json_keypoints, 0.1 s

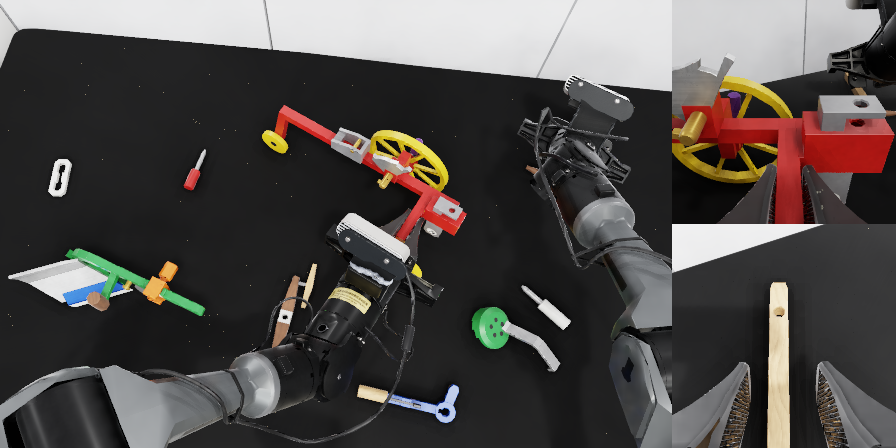R 555 -300 33, 63 -31 -71, -42 -91 2, 34. L 383 -72 99, 86 -44 -26, -46 -89 0, 12. Camera 103 -8 800, 36 3 -93, 9 -100 0
{"right": {"points": [479.0, -262.7, 118.1, 566.7, -275.1, 32.7, 543.8, -324.3, 33.5]}, "left": {"points": [280.1, -19.0, 129.9, 375.9, -86.2, 98.8, 390.5, -57.8, 98.9]}}

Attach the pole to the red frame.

{"right": {"points": [485.4, -264.2, 111.7, 574.1, -274.8, 27.1, 551.4, -324.8, 27.4]}, "left": {"points": [280.3, -18.9, 130.1, 378.7, -80.7, 98.9, 387.9, -63.0, 98.9]}}
